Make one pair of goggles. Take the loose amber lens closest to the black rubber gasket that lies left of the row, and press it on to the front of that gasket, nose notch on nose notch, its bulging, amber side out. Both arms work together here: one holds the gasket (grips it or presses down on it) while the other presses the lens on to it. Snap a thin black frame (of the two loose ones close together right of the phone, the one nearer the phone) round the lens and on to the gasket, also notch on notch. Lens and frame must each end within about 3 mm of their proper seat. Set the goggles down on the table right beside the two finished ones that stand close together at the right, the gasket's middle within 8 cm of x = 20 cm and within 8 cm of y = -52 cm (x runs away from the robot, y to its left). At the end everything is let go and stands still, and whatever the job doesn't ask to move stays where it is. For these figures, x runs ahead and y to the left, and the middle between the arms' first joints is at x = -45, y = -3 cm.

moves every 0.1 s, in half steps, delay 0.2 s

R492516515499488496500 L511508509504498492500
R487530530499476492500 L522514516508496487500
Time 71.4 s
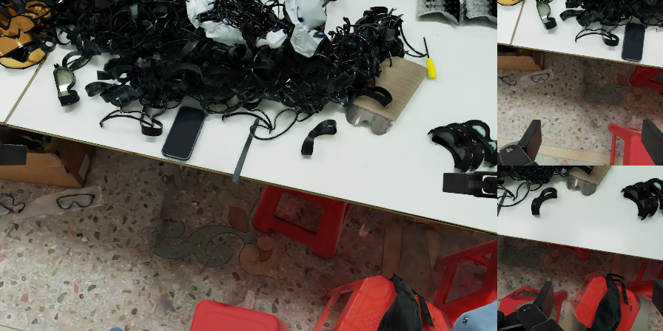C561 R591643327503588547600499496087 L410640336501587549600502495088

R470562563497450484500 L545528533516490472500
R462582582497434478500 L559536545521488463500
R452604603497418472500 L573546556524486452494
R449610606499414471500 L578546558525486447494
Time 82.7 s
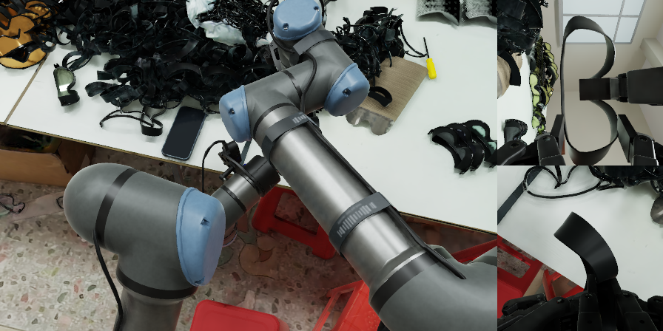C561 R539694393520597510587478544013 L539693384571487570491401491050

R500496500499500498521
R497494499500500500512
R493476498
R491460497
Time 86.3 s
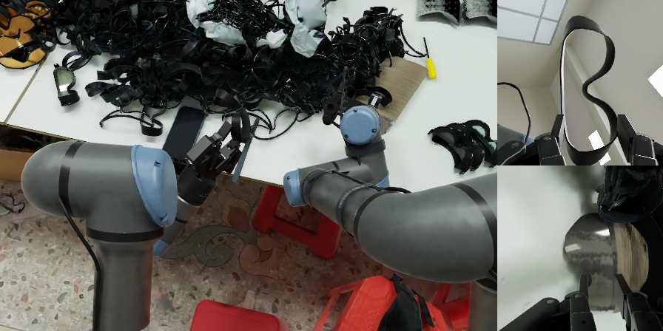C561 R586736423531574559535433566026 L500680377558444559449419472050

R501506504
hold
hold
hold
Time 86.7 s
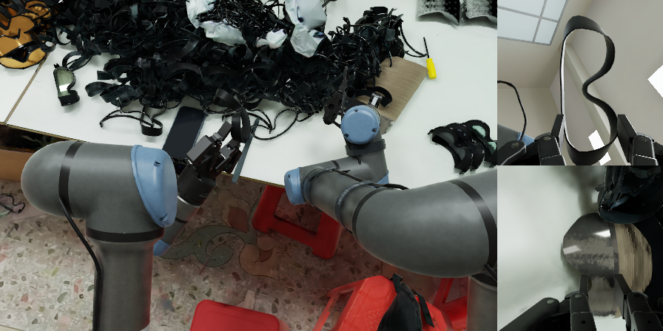C561 R586738424531574559535433566026 L500680377558444559449419472050

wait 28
R501502502
hold
R501502502
hold
hold
hold
hold
hold
hold
R501500502
R501500504
R503502503
hold
hold
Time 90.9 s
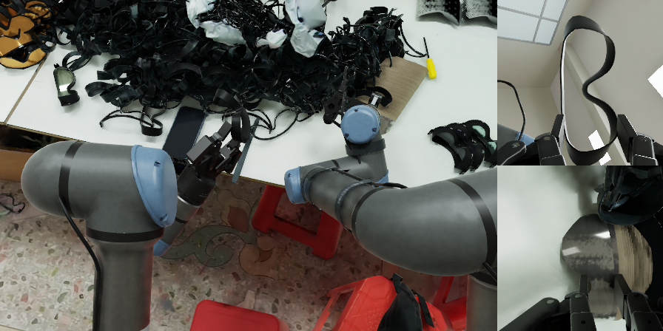C561 R587738425531574559535433566026 L500680377558444559449419472050

R501502502
hold
hold
R501502502
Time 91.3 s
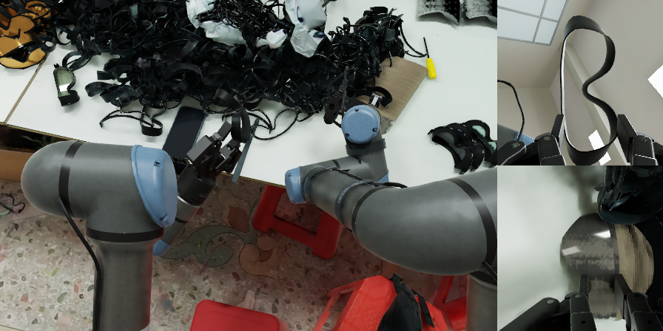C561 R587738425531574559535433566026 L500680377558444559449419472050

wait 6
R500500500500500500486
R500500500500500500486
R500500500500500500487
R499502498500500500494
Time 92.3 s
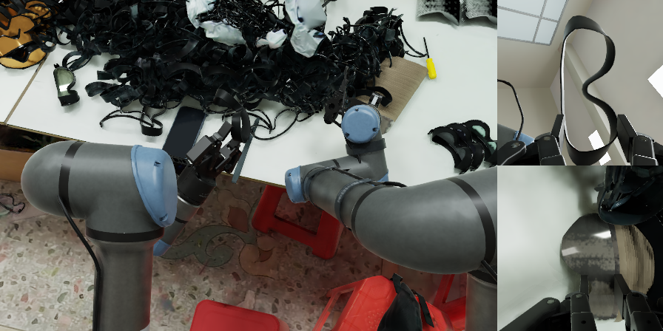C561 R587738426531574560535433565019 L500680377558444559449419472050

R499502498500500500494
R499500498500500500494
hold
hold
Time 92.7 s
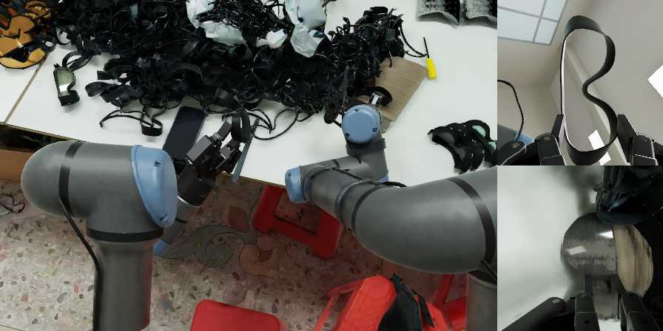C561 R587738426531574560535433565019 L500680377558444559449419472050

R498498494500500500481
R497496491
R492492477
R489488468
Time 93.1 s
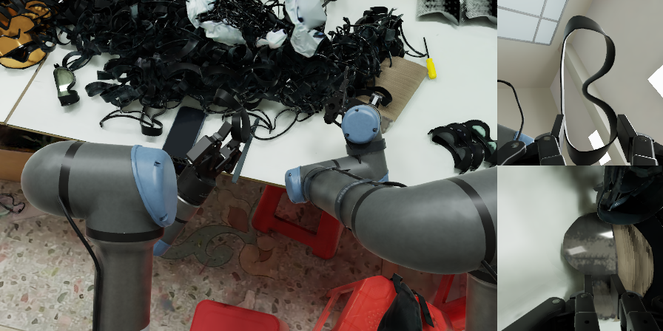C561 R587738425531574560535433565019 L500680377558444559449419472050

R484484457
R484482457
R484482465
R489484474
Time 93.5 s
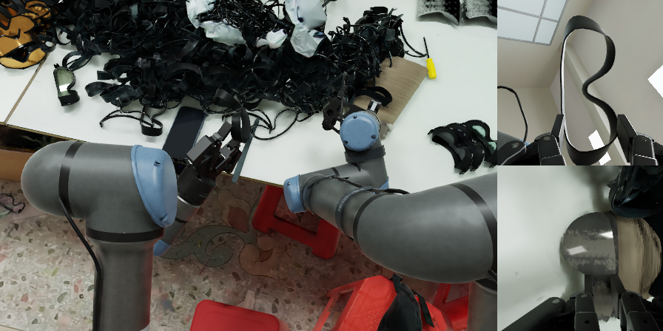C561 R584737418531574559535433566019 L500680377558444559449419472050

R492488490
R497490497
R499492503
R499494503
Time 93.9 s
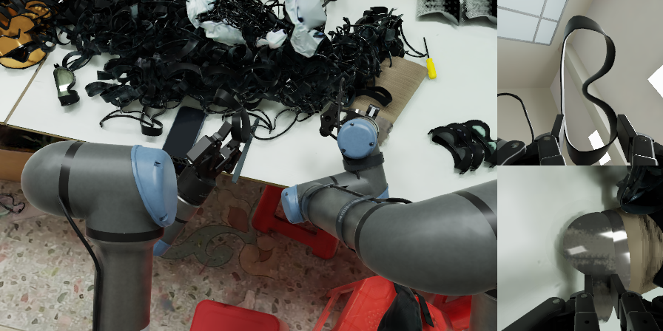C561 R583736415531574559535433566018 L500680377558444559449419472050

R499494503
R499494503
R500494500
R500496500
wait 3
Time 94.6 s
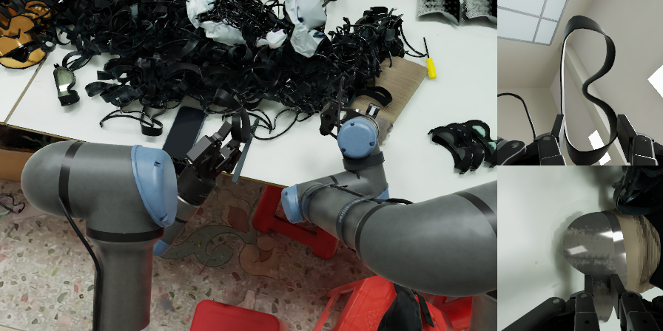C561 R583735415531574560535433565018 L500680377558444559449419472050

R499486498
R499470496
R495440491497500503490
R489422487496500508490
R464410480489502525490
R442410477484504541490
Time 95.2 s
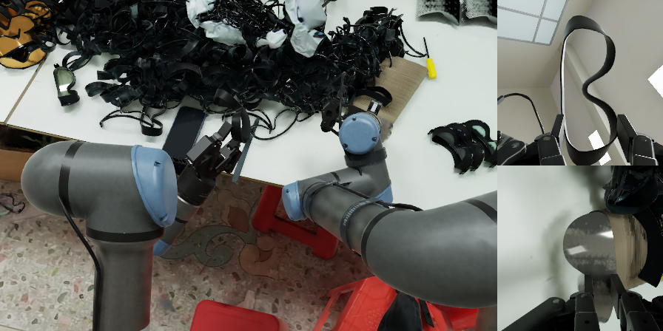C561 R582726413530575558536434566018 L500680377558444559449419472050

R410412471470508563490
R394416468464510575490
R381418466455514580490
R380420464452514577490
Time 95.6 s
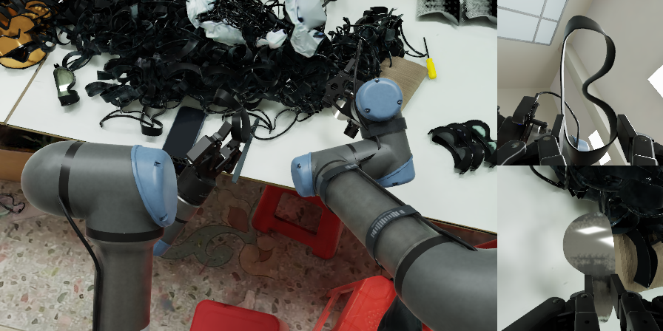C561 R568711409504589545557461573018 L500680377558444559449419472050

R380418464444514572490
R382420463441514568490
R383422465435514564490
R382422463432514563490
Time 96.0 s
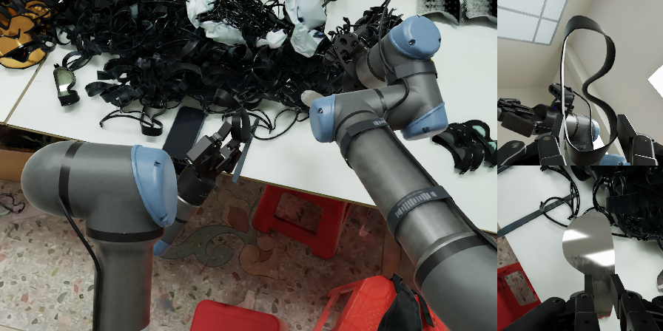C561 R546696402463592515569517571018 L500680377558444559449419472050

R385420465429510558490
R387422464427506554490
R399438468432502544490
R408454470439502537490
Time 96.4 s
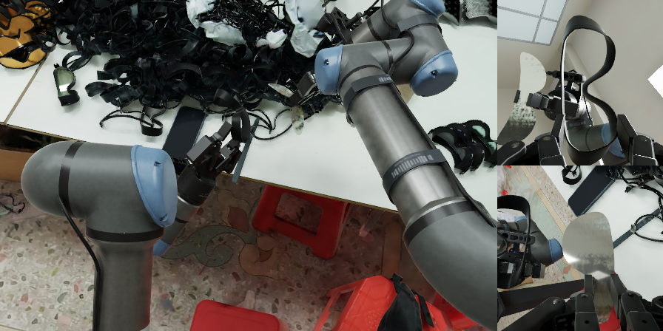C561 R525681395432571482557567547018 L500680377558444559449419472050

R435476475456500525490
R454488484470500518490
R480500492488498508490
R491502499495500504490
